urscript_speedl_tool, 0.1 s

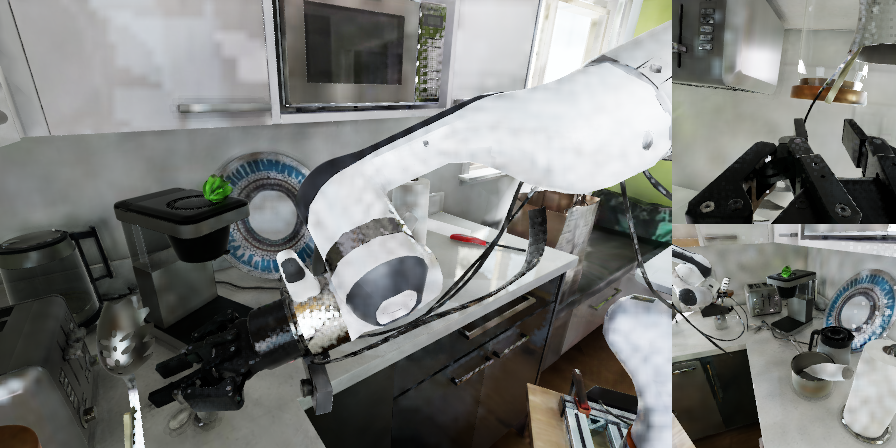R -205 303 293, -93 29 -23, 27 11 -96, 35. Camera 540, -1 35 94, 100 2 0

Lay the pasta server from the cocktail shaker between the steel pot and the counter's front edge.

speedl(in_tool([-0.002, 0.001, 0.040, 0.01, -0.06, -0.02]), a=5)
rq_move(153)
